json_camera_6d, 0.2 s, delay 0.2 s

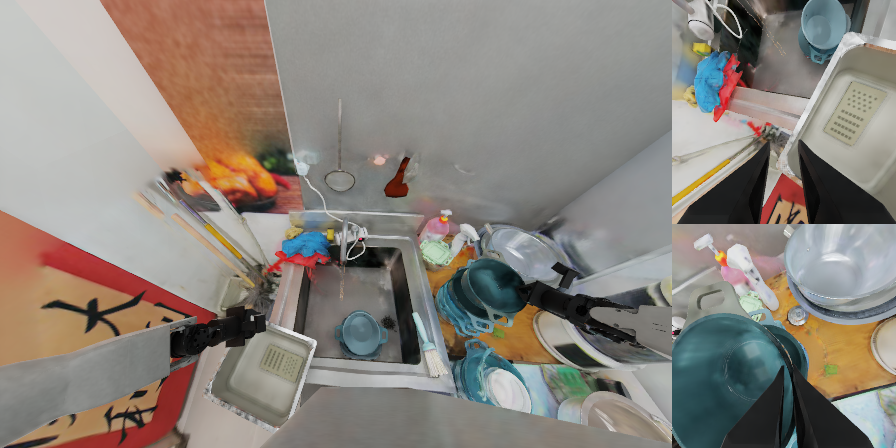R 590 209 598, 7 3 100, 90 44 -7, 8. L -256 314 616, 37 25 90, 16 93 -32, 33. Base. Camera 1092, 0 -62 -79
{"right": {"position": [0.590, 0.209, 0.598], "rotation": [0.440, -0.898, -0.003, 0.896, 0.439, -0.073], "gripper": 0.008}, "left": {"position": [-0.256, 0.314, 0.616], "rotation": [0.917, -0.259, -0.304, 0.158, 0.934, -0.320], "gripper": 0.033}, "base": [0.000, 0.000, 0.000]}

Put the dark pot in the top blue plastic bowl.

{"right": {"position": [0.605, 0.210, 0.597], "rotation": [0.440, -0.898, -0.010, 0.894, 0.439, -0.089], "gripper": 0.000}, "left": {"position": [-0.294, 0.349, 0.592], "rotation": [0.825, -0.515, -0.232, 0.402, 0.824, -0.399], "gripper": 0.034}, "base": [0.000, 0.000, 0.000]}
